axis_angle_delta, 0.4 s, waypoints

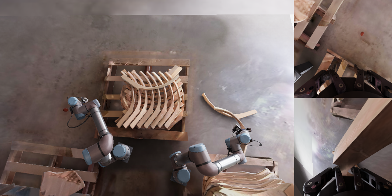R 580 -701 417, 47 -20 -86, -52 73 -45, 38. L 228 771 441, -1 -1 -100, 71 70 -1, 65. Camera -1 -15 2353, 28 13 -95, 35 -94 -3

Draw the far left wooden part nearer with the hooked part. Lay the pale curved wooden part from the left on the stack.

right position: -0.1 15.9 5.2; rotation: 0.46 0.00 0.89 15.8; gripper: 0.0
left position: 0.0 0.0 0.0; gripper: 6.5
